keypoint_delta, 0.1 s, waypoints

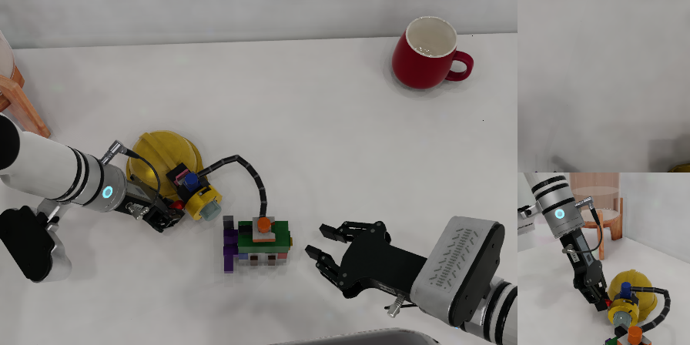R 77 635 209, -71 51 49, 57 1 82, 25. L -121 725 286, 41 90 17, -64 15 75, 15. Camera 775, 0 90 43, 100 0 0

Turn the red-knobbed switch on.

R501501499501498504496498497 L515500479476493529457508551
